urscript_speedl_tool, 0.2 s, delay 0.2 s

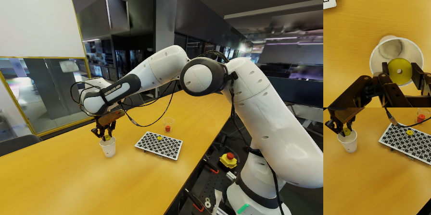R -311 454 526, 0 100 0, -53 0 -85, 38. Camera 591, 1 43 90, 100 -3 0

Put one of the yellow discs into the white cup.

speedl(in_tool([0.009, -0.001, 0.055, 0.00, 0.00, 0.00]), a=5)
rq_move(255)
